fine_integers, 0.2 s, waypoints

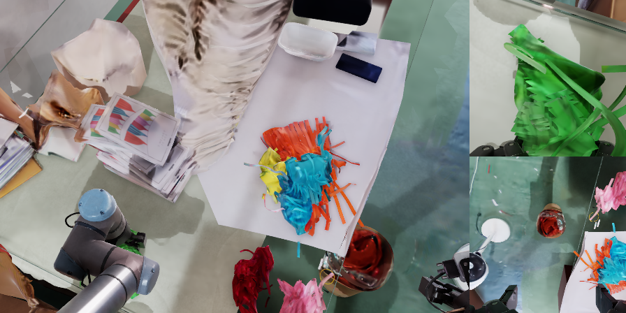R 373 -344 425, 50 -2 -87, 1 100 -1, 88. L 349 400 29, 1 0 -100, -18 98 0, 66. Camera 87 -8 1255, 45 14 -88, 30 -95 0
37298,-34362,42489,112,26227,-211,8758,34874,39991,2922,-2882,31220,18,6640

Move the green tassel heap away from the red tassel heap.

37300,-34362,42492,112,26227,-211,8760,34887,39985,2849,-2867,31229,20,2526
